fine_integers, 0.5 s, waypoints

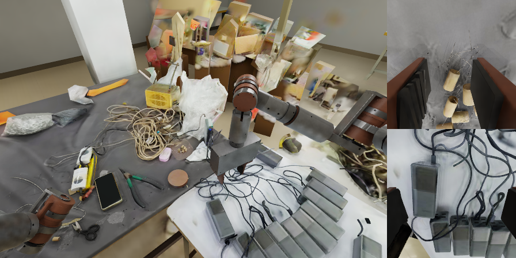R 520 -125 178, -1 0 -100, 44 -90 0, 72. L 384 695 26, 0 0 -100, 94 35 0, 30. Base. Camera 152 0 691, 76 -1 -65, -2 -100 -1
52012,-12482,17795,-30617,-7025,80,7200,38411,69495,2648,-17862,-25809,-48,2989,0,0,0

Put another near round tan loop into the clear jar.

52009,-12474,17797,-30606,-7041,81,7200,38460,69435,1982,-17862,-25809,-48,3018,0,0,0
